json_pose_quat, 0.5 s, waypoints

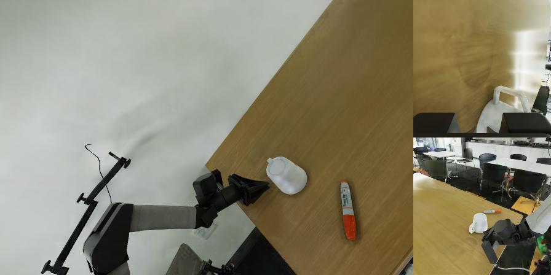R 507 36 30, 80 -17 -57, 53 -23 81, 14. Camera 372 -399 547, 28 84 -46, 46 -54 -71
{"arm": {"position": [0.507, 0.036, 0.030], "rotation": [0.341, 0.721, 0.517, 0.310], "gripper": 0.014}}

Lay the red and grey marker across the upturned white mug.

{"arm": {"position": [0.492, -0.020, 0.093], "rotation": [0.269, 0.803, 0.382, 0.371], "gripper": 0.016}}
